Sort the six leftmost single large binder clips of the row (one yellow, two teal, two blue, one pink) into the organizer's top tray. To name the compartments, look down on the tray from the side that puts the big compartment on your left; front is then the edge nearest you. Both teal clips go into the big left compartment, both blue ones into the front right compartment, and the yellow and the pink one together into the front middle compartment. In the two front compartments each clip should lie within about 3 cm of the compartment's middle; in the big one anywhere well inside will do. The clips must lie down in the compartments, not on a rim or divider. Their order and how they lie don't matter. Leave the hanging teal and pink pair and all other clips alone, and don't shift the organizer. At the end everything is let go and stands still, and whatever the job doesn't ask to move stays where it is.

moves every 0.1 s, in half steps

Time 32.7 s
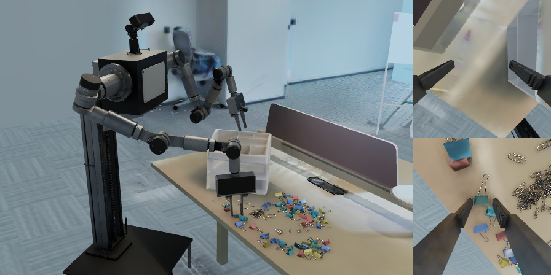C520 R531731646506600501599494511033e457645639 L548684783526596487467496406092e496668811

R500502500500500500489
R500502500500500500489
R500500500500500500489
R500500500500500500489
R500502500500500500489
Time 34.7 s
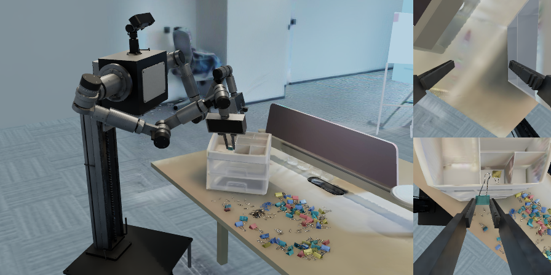C520 R526673699517590539594496467023e455641661 L548684783526596487467496406092e496668811

R487456626521518499500
R488468630518514498500
R488490613513508500500e481498541
R490506595e487500524
R495520555
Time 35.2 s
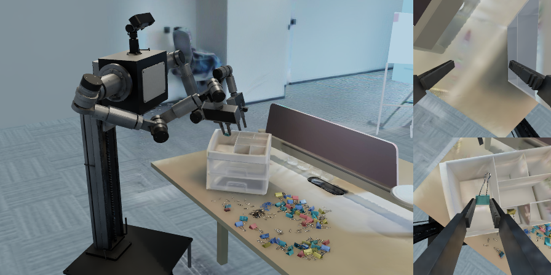C520 R524669728522585548591500458023e450640674 L548684783526596487467496406092e496668811

R496528523
R498518507
R499504503
hold
hold
R502512499
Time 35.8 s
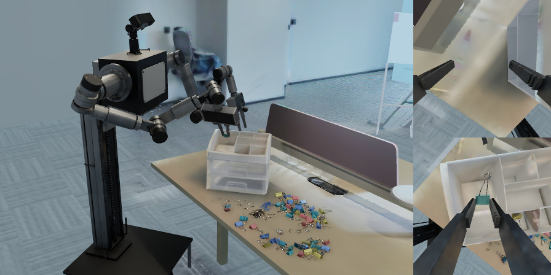C520 R523672730522585548591500459023e448642675 L548684783526596487467496406092e496668811

R502522499
R499542498
R499556498e487534481
R500560500e487534477
R502562499
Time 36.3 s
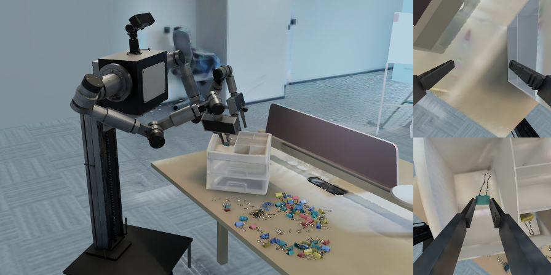C520 R524685730522585548591499459023e446647672 L548684783526596487467496406092e496668811

R499546498
R498528501
R500514500501500497514
R500504500e502510482
R500502500500500500496e506504483
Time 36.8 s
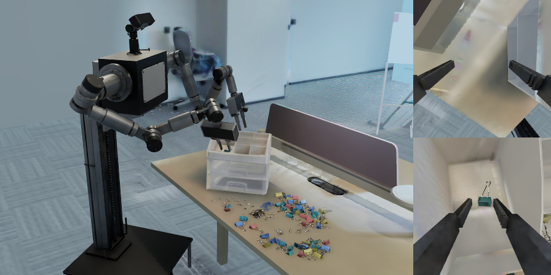C520 R523690730523584549591499459036e444650670 L548684783526596487467496406092e496668811

R501500497500500500493
R502500499500500500495
hold
hold
hold
